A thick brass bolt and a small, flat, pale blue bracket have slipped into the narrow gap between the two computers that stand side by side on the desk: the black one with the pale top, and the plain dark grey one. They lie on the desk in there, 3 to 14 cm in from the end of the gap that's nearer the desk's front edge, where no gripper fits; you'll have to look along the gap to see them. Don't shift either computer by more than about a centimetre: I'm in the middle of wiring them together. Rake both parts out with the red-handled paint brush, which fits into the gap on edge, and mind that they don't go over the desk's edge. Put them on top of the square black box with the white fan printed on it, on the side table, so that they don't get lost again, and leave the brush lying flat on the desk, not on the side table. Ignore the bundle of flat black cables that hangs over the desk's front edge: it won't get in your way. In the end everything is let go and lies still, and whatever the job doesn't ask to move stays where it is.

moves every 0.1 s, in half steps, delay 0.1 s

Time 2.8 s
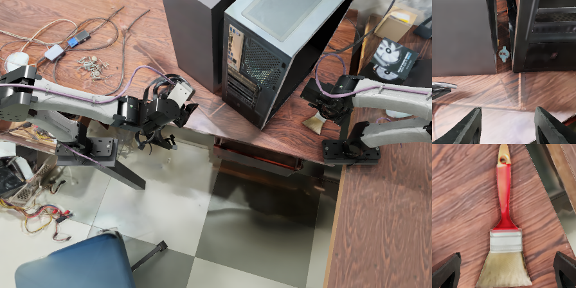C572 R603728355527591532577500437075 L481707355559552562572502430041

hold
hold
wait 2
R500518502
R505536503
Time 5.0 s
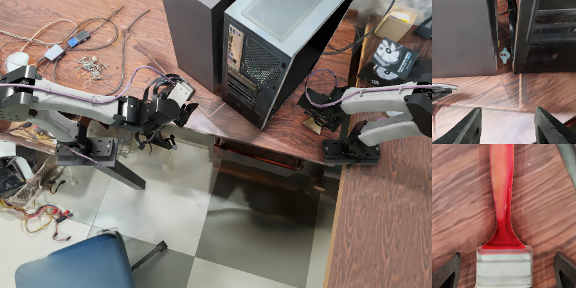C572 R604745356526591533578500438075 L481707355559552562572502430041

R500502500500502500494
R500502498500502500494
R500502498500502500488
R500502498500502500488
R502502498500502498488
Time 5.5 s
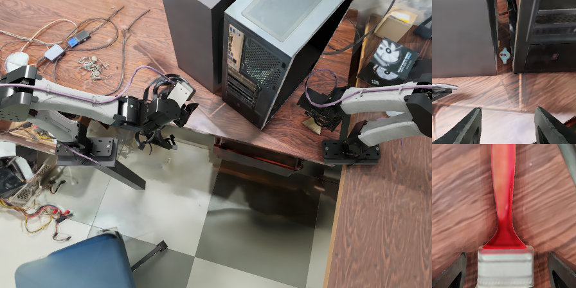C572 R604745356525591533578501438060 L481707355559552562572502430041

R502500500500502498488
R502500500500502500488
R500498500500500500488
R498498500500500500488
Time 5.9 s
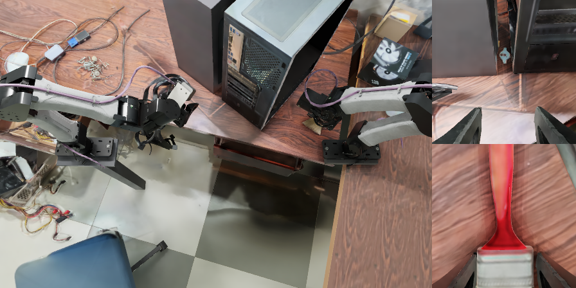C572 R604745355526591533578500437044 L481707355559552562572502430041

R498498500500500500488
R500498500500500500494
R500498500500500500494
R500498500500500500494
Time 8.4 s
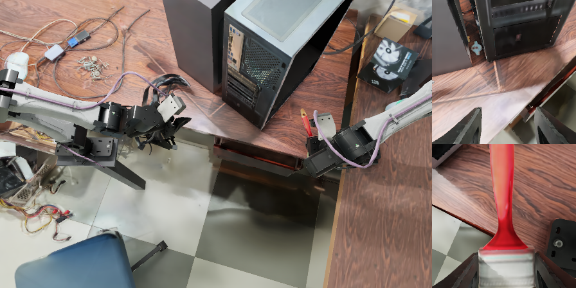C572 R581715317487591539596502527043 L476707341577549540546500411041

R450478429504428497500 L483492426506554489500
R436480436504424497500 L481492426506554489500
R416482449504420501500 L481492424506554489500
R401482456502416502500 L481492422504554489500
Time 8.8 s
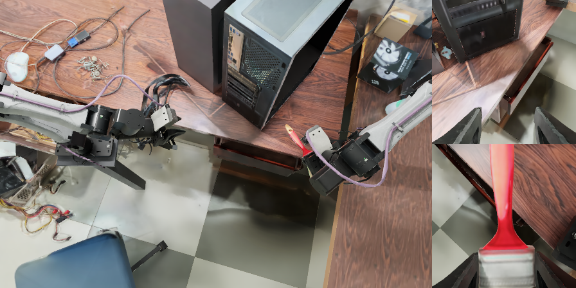C572 R574712307477592533581500558043 L473706330586546520523500403041

R384482471503414504500 L481494426504550489500
R371484481503412504500 L480496432505548491500
R352486490501408506500 L486498454505534493500
R339486495499404506500 L491498471503522493500
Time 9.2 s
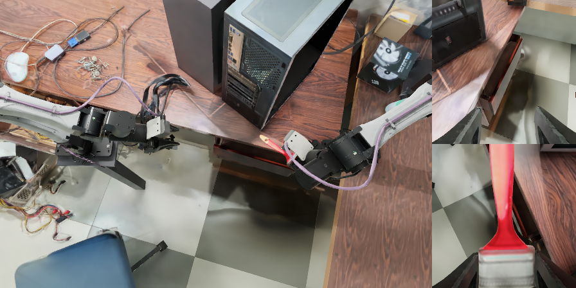C572 R558710308469592524556497583043 L471706321590544502502501400041

R319486508497408509500 L493498485503512493500
R304484517498412511500 L494500491501508496500
R304486527498424511500 L495500493501506496500
R311488532498434512500 L495498495501506496500
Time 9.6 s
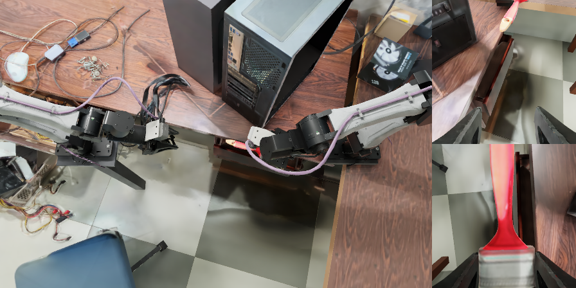C572 R532710315466593512526498596043 L471706320590543498498501400041

R348488524496446513500 L495498497501504496500
R381490516496456513500
R429490500498468511500
R456492491498478511500
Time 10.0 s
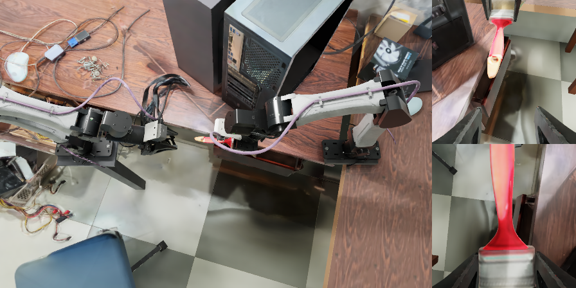C572 R514710322462593505509498600043 L470705319591541497496502400041

R473494486497484509500
R476496488497488509500
R474496490497492509500
R474496490497494509500
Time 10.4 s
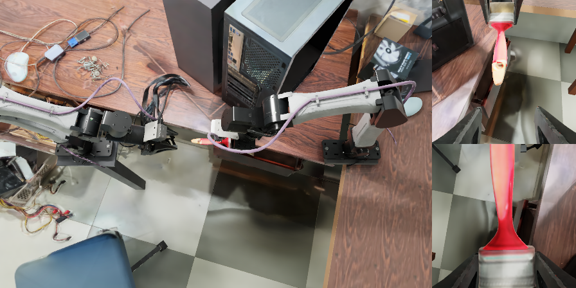C572 R513709321462593503504498600043 L470705319591541497496502400041

R476496492497494509500
R479496493497496507500
R487496496
R492496499
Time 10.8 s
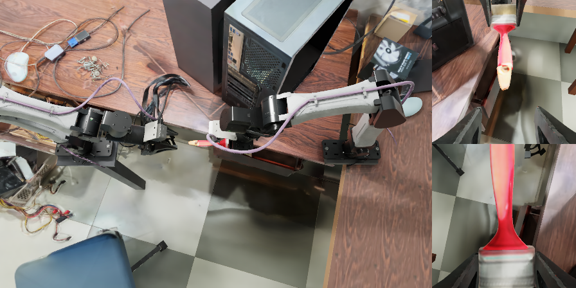C572 R510709320459591501502500600043 L470705319591541497496502400041

hold
hold
hold
L526504498498500498500
L552506495497500494500
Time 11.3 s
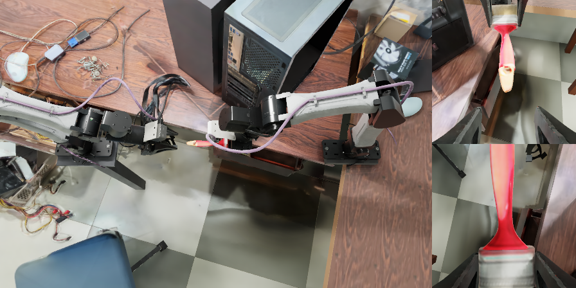C572 R510709320459591500501500600043 L470705319591541497496502400041

L576510493497500492500
L590496491494500487500
L590474491495500481500
L582468494495500481500
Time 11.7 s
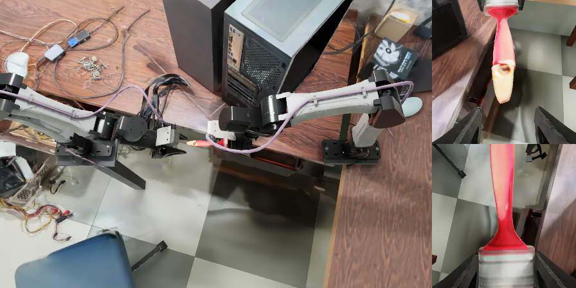C572 R510709320459591500501500600043 L480713318589545496495502400041

L557468499495500483500
L538472500496498487500
L522474500496498490500
L518480501497498492500
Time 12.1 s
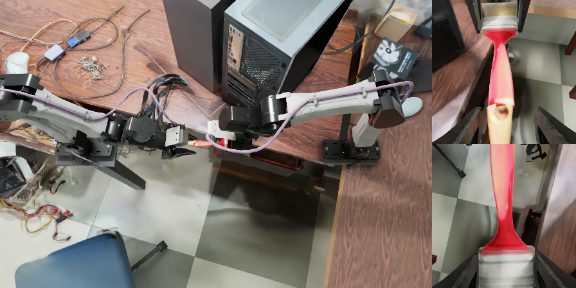C572 R510709320459591500501500600043 L485712317591540495495501400041

L518482501497498494500
L518484501497498494500
L514486502
L509494503
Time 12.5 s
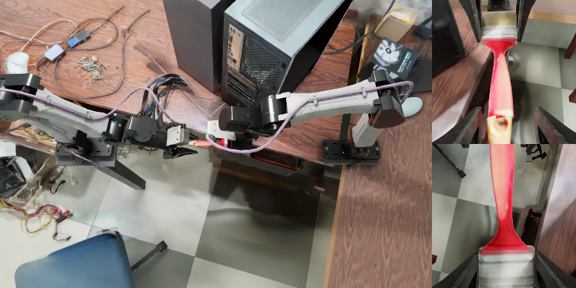C572 R510709320459591500501500600043 L487710317592538495495500400041

hold
hold
hold
hold
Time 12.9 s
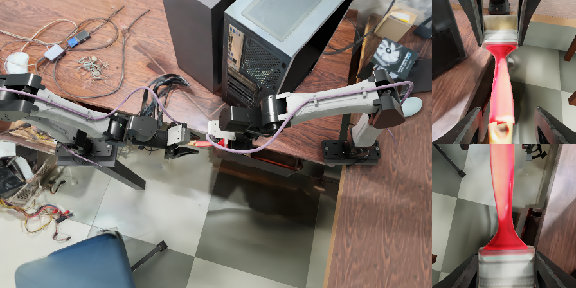C572 R510709320459591500501500600043 L487710318592538496495500400041

hold
L501502504500500500460
L501504508500500500460
L501504506500502500482
L501504504500502500482
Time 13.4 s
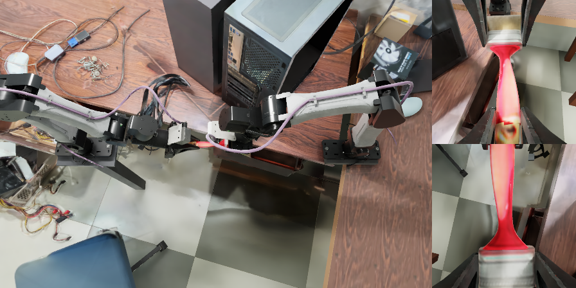C572 R510709319459591499501501600043 L487710318593538496495499400019

L500504502500500500482
hold
hold
hold
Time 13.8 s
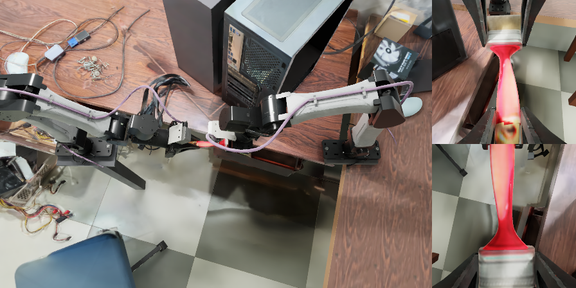C572 R511709320460592499501501600043 L488710318593538495495499400019

hold
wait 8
R496500501502500502532
R496500501502500502532
R500500498500500500519
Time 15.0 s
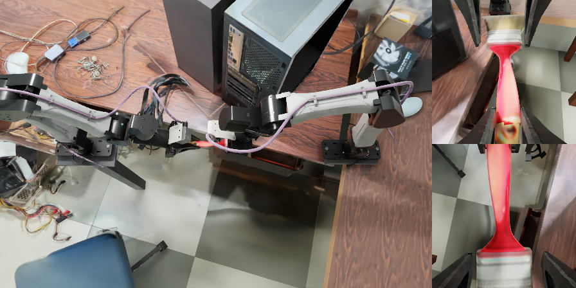C572 R509708321458591502503499600074 L488710318592538495495499400019

R507504493
R509506490495498497500
R509506490495498497500
R509506492495498497500
R509506492
R511478494
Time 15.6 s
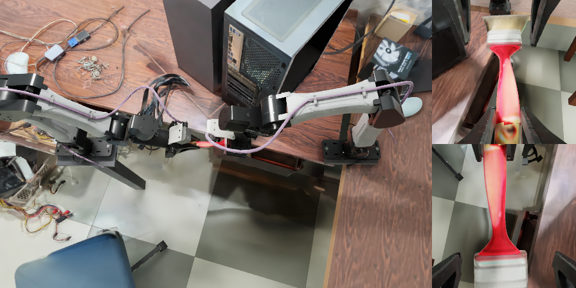C572 R509708321457590502503499600074 L487710318592538495495499400019

R515452495
R518406497
R520372497
R533380501505514507500 L491496508487494496490
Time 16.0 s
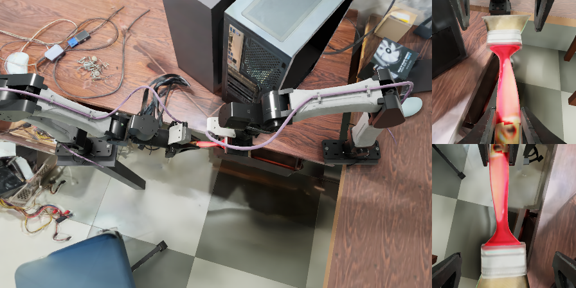C572 R509698320457590501502500600074 L487710318592538495495499400019

R549406504510528509500 L484492513472486492490
R560454508512542512500 L475488520456476489490
R554478517515552518500 L476474524442468483490
R545496525518560523500 L476466526436464478490
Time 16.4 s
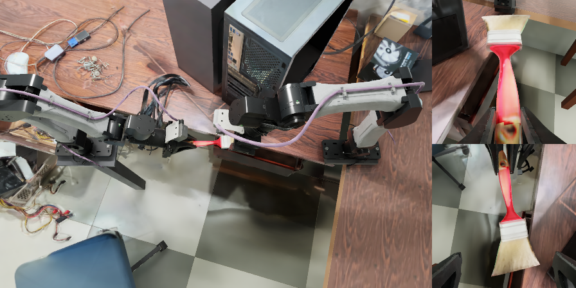C572 R516688318453588510514496599074 L483712320593537497504483401019

R529496530519564529500 L476464528431460477490
R521490531520566537500 L475468531431458477490
R520484533521568541500 L475468533429458477490
R522480535521568543500 L478470536429458475490
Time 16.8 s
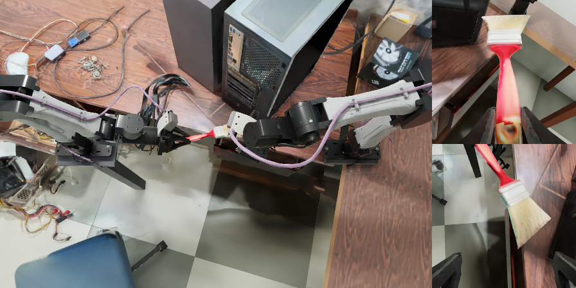C572 R522691319451582531539489592074 L478710324595529505519453414019

R522478537521568543500 L480472536429458477490
R527480538521568543500 L482476539429458477490
R531480537523568543500 L485476541429458477490
R535484537525568540500 L487480545429458477490
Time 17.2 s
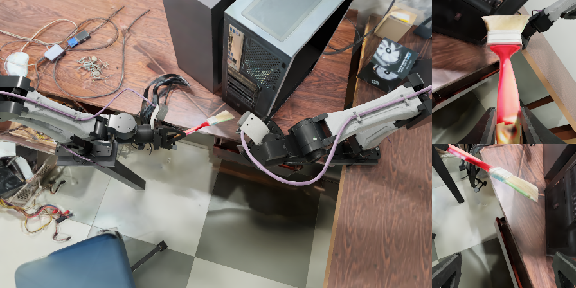C572 R525690319449570551564491576074 L475708328596524515528425440019

R539494538526568536500 L490484548430458479490
R539500538525562530500 L492488550430458479490
R536492534525554530500 L494490550430458479490
R527478530520538525500 L496492549428458482490
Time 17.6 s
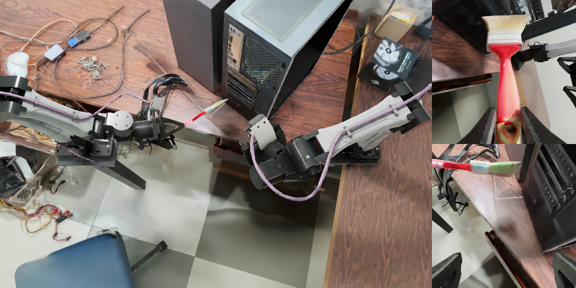C572 R529694321459559569584495554074 L474707334594523526529408474019

R518472525515524520500 L498492549428458482490
R512472522513514514500 L499492545437462484490
R507474517512508508500 L502488538445468485490
R507476515513506506500 L504488526464478490490
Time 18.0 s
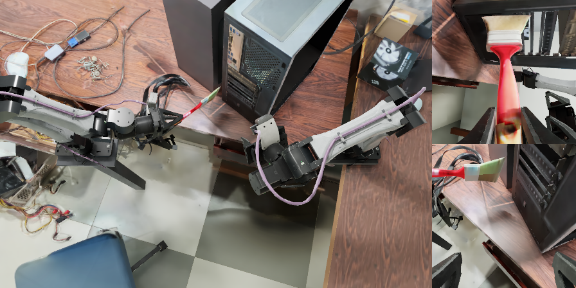C572 R531693322461555574588500547074 L474707340590526535524403509019

R507478515513504504500 L503490516479486493490
R506484511511504502500 L503492508489492498490
R503490508506502501500 L505490507496494499490
R503494504 L505490507
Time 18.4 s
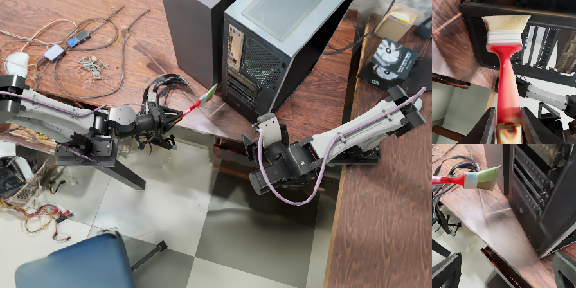C572 R532691324462551577589499545074 L474707341589527537521404519019

L505488505
L505490505
L503494504
hold
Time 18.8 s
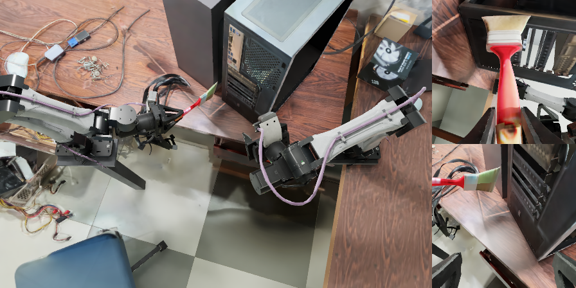C572 R532690324462550577589499545074 L474706342588527538520404519019

hold
hold
hold
hold
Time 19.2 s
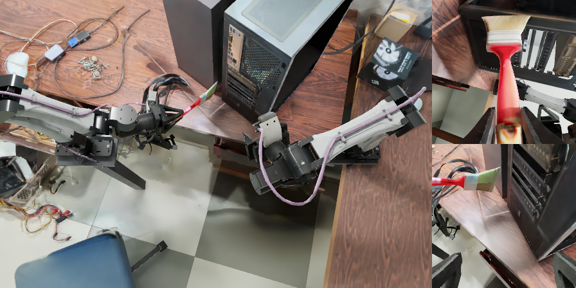C572 R532690324462550577589499545074 L474706342588527538521404519019

L510500511498504500490
L520504521494506501490
L532508531494508503490
L540516532495510505490
L544518531495512507490
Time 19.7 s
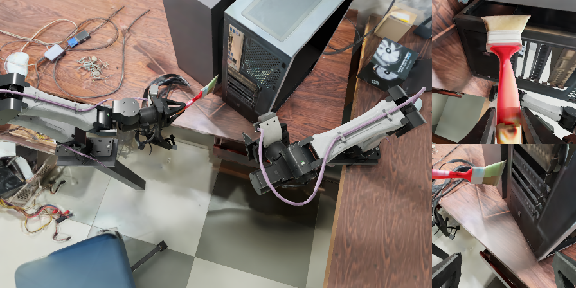C572 R532690324462550577589499545074 L477706349587528540521405523019

L548514532497512505490
L548510534497512505490
L548514534497512505490
L548516534497512507490
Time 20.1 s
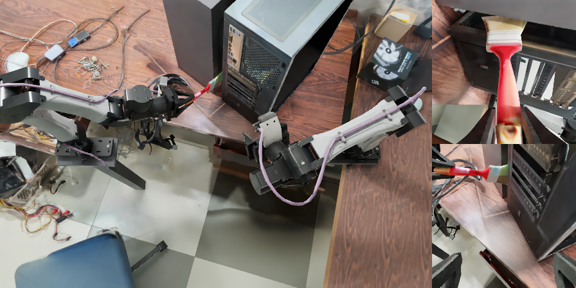C572 R532690324462550577589499545074 L484706358587531540522406526019

L548522534497510509490
L549528536496510511490
L549534540494510511490
L552534544496510511490
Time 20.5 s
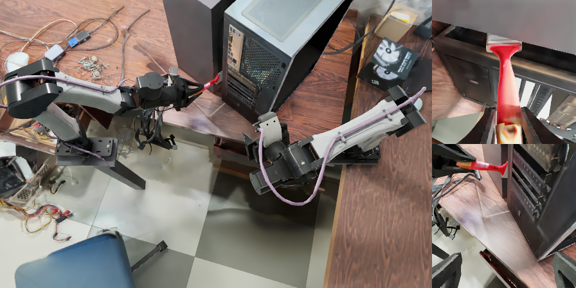C572 R532690324462551577589499545074 L492706367586533539523407528019

L556532545495508509490
L546538535497508507490
L537546524498508502490
L517566505499508506490
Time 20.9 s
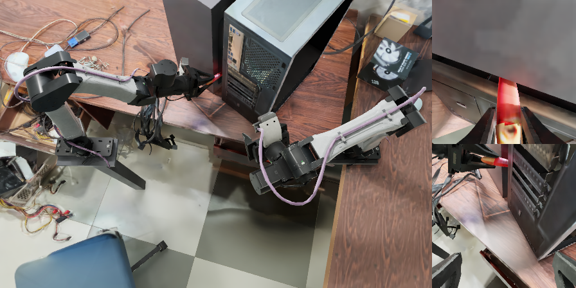C572 R532690324462551577589499545074 L500709376585535539524408530019

L507574495499508508490
L504550489501508504490
L502528489502506500490
L502518489502506500490
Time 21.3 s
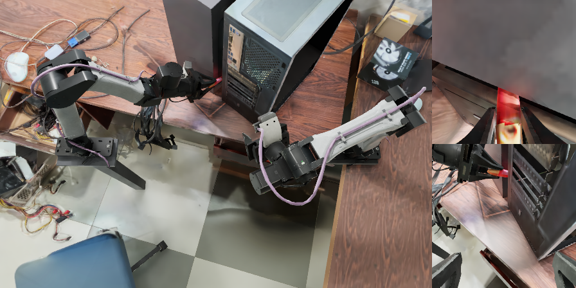C572 R532690324462551577589499545074 L501716376584538538527409531019

L500520488502506502490
L498524488501506504490
L498524488501506504490
L498524488501506504490
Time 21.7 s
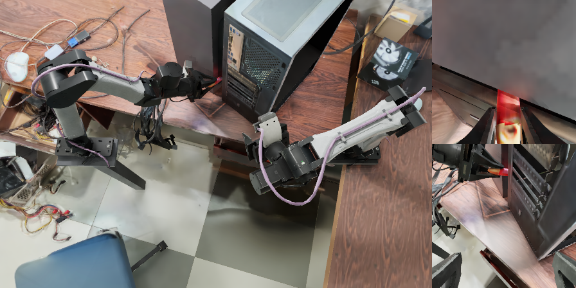C572 R532690324462551577589499545074 L501716376585537538526408530019

L496520490
L497512494
L499502496
hold
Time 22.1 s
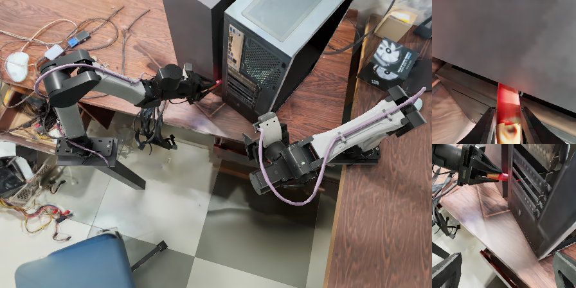C572 R532690324462551577589499545074 L500718375585538536528409529019

hold
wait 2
L501506496
L505512493500498498490
L503520493
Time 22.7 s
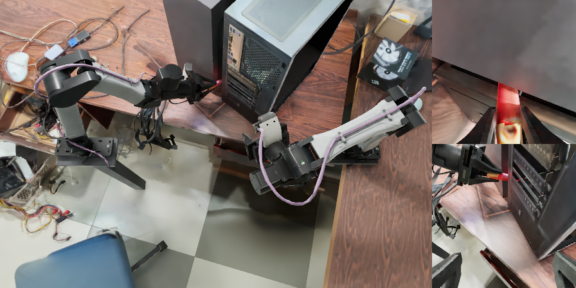C572 R532690324462551577589499545074 L501718375585537536528408529019

L501526494
L499518496
L498510500
L493508495
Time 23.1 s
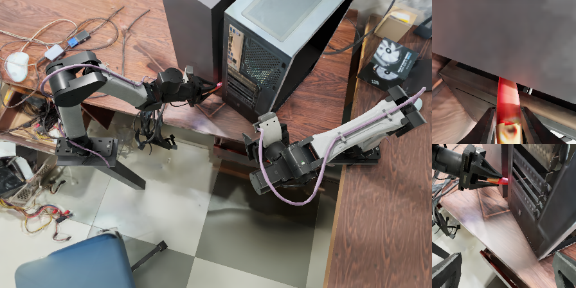C572 R532690324462551577589499545074 L501721374586536536527408528019

L488508490
L481508485499498504490
L479508483497498505490
L473506484497498507490
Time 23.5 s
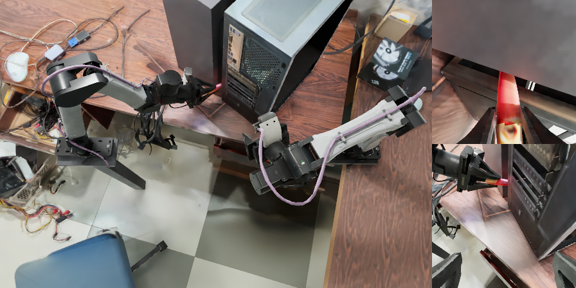C572 R532690324462551577589499545074 L500722373587535536526407527019

L471506485495496509490
L469504483495496509490
L467504483495496509490
L464504482495494509490
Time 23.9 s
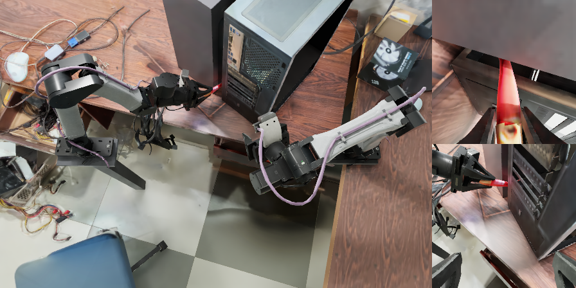C572 R532690324462551577589499545074 L496721370586536535527408527019

L466504479495494509490
L466504477495494509490
L465504475495492507490
L465504475495492505490
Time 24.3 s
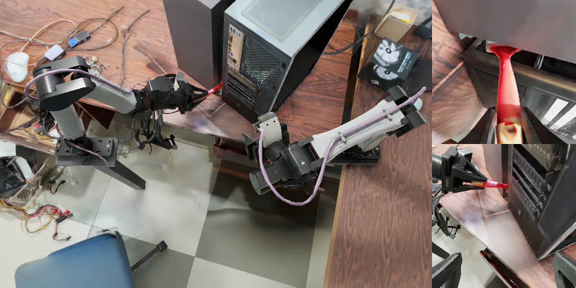C572 R532690324462551577589499545074 L492721366586537536529408527019

L467504475495492505490
L470504477494490503490
L470502477494490501490
L470502477492490501490
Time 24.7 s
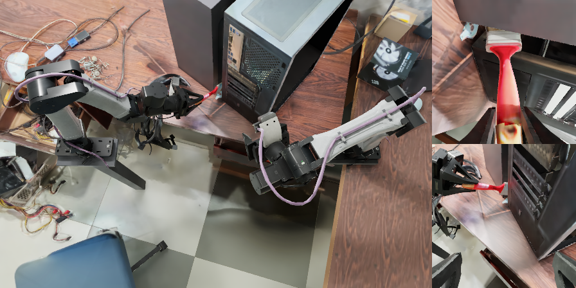C572 R532690324462551577589499545074 L488721361585537537529408526019

L470502477492488499490
L472502476492488499490
L473504474492488499490
L475504474492488499490
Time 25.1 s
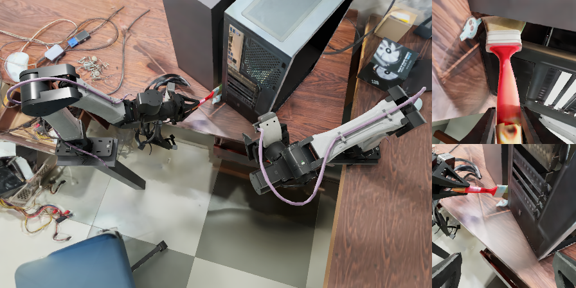C572 R532690324462551577589499545074 L485721356585537538528408528019

L475504474492488499490
L476504476492488499490
L476504476492490499490
L476504476492490501490
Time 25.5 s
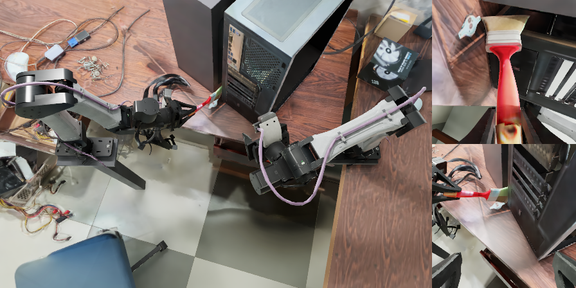C572 R532690324462551577589499545074 L483721351585536539526408529019

L475504474492490501490
L475508474492490503490
L473510474494488503490
L472498480499490504490
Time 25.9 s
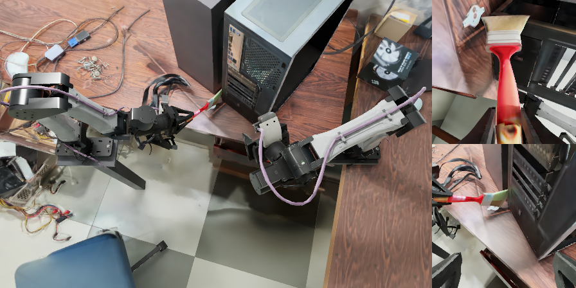C572 R532690324462551577589499545074 L481721345585536539525408531019

L473486484501494506490
L467462495507498505490
L464442504511500502490
L462432513514502498490
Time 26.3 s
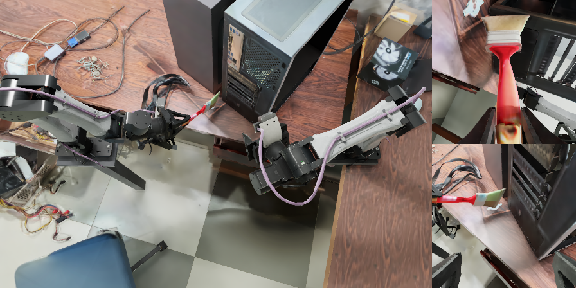C572 R532690324462551577589499545074 L477715342586534538523407529019

L464432516514502498490
L473466511509502503490
L481494507505500507490
L488516504502500512490
